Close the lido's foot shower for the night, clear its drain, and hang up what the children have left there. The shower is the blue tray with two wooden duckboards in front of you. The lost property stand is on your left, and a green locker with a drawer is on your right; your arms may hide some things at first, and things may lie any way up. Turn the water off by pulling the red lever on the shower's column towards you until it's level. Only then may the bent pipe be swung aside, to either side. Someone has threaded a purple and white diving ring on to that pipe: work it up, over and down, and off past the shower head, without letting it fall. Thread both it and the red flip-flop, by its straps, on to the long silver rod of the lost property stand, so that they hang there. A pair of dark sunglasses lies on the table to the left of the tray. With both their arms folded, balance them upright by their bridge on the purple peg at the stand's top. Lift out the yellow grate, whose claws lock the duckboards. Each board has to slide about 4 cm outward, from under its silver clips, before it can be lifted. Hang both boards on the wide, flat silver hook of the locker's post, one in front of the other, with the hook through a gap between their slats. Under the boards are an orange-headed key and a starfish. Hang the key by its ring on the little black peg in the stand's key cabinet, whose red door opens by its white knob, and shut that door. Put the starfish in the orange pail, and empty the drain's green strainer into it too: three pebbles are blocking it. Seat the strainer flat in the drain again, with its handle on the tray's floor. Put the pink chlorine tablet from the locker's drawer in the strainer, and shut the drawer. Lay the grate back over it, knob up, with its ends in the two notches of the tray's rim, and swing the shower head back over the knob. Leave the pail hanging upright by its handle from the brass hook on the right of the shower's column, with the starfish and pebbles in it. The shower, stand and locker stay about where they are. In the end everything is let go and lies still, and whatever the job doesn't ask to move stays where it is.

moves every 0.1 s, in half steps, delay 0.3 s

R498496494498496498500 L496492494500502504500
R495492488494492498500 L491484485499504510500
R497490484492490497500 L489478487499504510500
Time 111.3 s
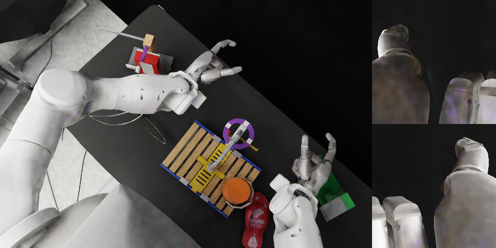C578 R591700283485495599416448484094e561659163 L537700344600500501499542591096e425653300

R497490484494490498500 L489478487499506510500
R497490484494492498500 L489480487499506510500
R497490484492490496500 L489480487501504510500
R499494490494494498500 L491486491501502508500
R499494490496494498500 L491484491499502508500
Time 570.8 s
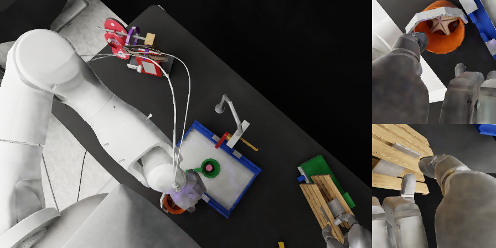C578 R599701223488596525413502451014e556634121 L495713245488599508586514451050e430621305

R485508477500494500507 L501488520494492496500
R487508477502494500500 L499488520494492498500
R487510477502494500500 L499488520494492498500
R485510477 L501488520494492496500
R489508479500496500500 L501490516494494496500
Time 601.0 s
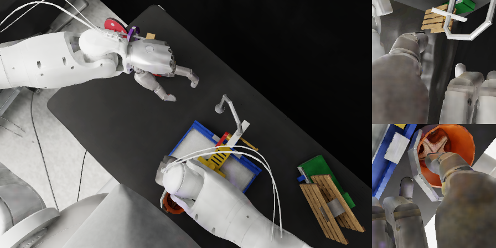C578 R492729250532592477567461437029e552636207 L496671311553573457582469548051e380623295

R502506498
R502504500500498500472
R502502500500498500472
R500500500500500500492
R500500502500500500495
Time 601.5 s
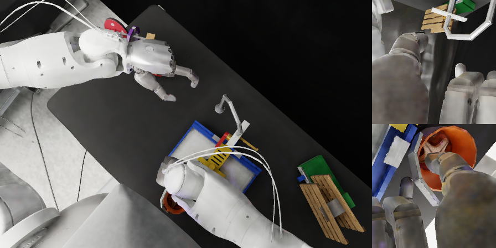C578 R493730249533592477567461437011e552636207 L496671311553573457582469548051e380623295

R500500500500500500495
R500500500500500500495
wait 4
R504494496511500511495
R508490493523500523495
R513492491524502526495
R513492491524502526495
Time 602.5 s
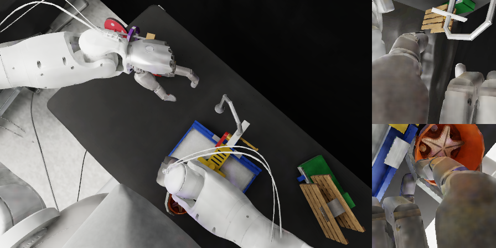C578 R492730249529594481569465436008e554636204 L496671311553573457582469548051e380623295

R513494491524502526495e529484448
R513494489524502526495e525480453
R513494489525500524495
R513496489525500524495
R511492491519502519495
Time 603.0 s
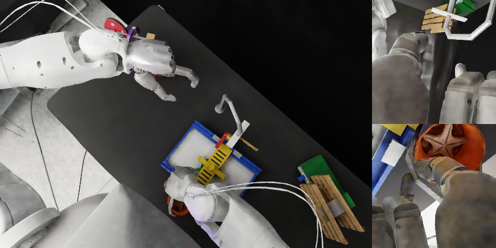C578 R495728247504600504573500432008e563634189 L496671311553573457582469548051e380623295

R509488491513502515495e507478486
R502480494505500508495e502464506
R498474498
R498474498
R500476496
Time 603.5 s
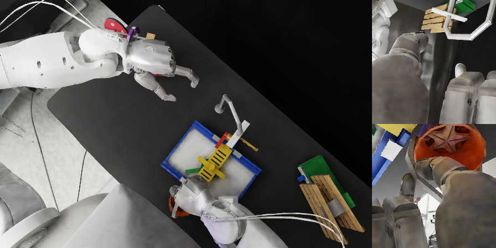C578 R497725244489597520571522433008e567631180 L496671311553573457582469548051e380623295

R504476494e500464504
R508476493500504500495e500458504
R508474495
R508474493500502502495
R506486494
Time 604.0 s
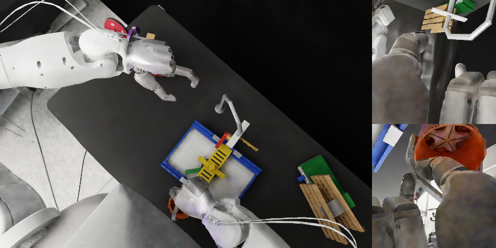C578 R498718243489598519571521432008e567625179 L496671311553573457582469548051e380623295

R510488495498504502495
R517484489498506502495e501474488
R519484489498506502495e501470486
R519482491498506502495
R519484487498506502495
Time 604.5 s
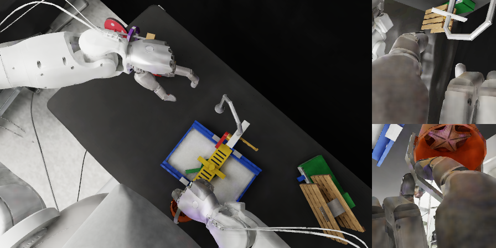C578 R501713241489598519568522430008e568620175 L496671311553573457582469548051e380623295

R513490491
R514488495500504502495
R518486493500506504495
R523484491498506502495e499478482
R523484491498506502495e497476482
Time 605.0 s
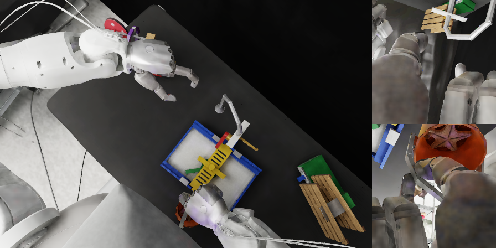C578 R505709239488598518565522427008e568615170 L496671311553573457582469548051e380623295

R520484493500506502495
R512490495
R514490499500502502495
R520488501498504502496
R524488502498506502496
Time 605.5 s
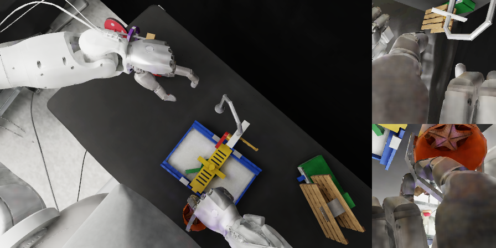C578 R510706237487598518560522423008e568611164 L496671311553573457582469548051e380623295

R526488500498506502496
R524486502
R524488506500504502496
R524490508
R523492510500504502496
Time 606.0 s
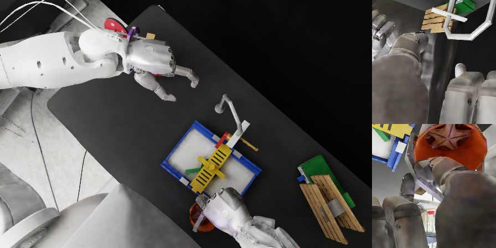C578 R516702237487598517557522421008e568610160 L496671311553573457582469548051e380623295

R523492510500506502496
R523490510
R516492507500502500496
R516496507500504500496
R521498509
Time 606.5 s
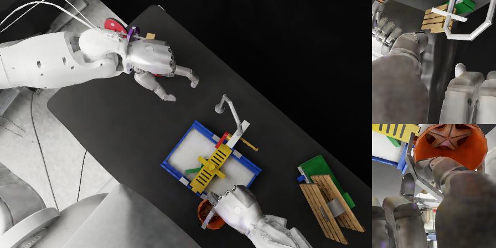C578 R523700239486598517554522419007e568609158 L496671311553573457582469548051e380623295

R525498512498504500496
R523498511
R523498511500504502496
R514498507
R514502507500502500496
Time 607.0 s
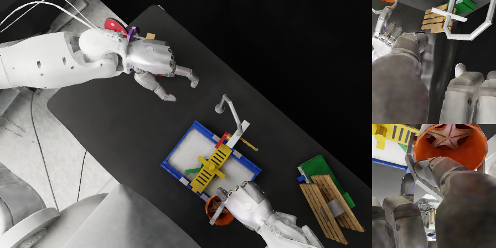C578 R529699242487598517551521417007e568609158 L496671311553573457582469548051e380623295

R521506511500504500496e499492514
R523506511e499492516
R523504511500504498496
R523506511
R516504507
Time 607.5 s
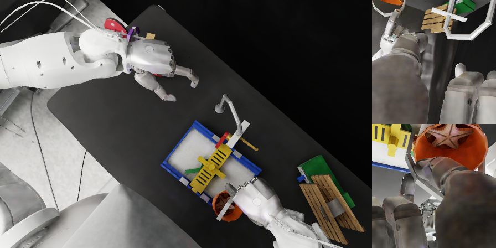C578 R535700245487598518548522415007e568608160 L496671311553573457582469548051e380623295

R514504507500502500496
R519506513500504500496
R519508513500504500496
R519508513
R521506513500504500496e499494520
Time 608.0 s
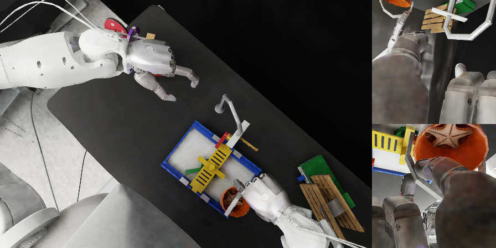C578 R540702248489598518546521414007e568608162 L496671311553573457582469548051e380623295

R513504509e497492518
R513504513
R519504517502502498496
R519504517
R519504517500502498496
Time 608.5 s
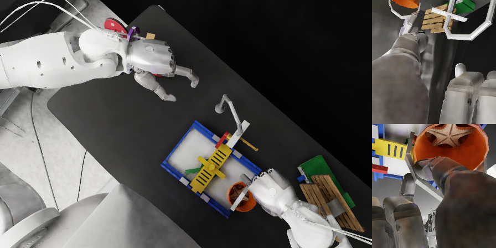C578 R546703251490598518544521412007e567609166 L496671311553573457582469548051e380623295

R519506515
R513504511500502500496
R511502513
R517502519502502498496e496494524
R517502519e494494526
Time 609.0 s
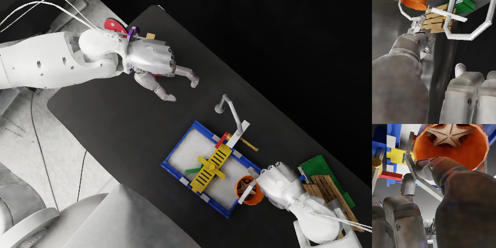C578 R551704255492598519542521412007e567610170 L496671311553573457582469548051e380623295

R517502519500502498497
R517504519
R513502515
R513502515502502500497
R515502519
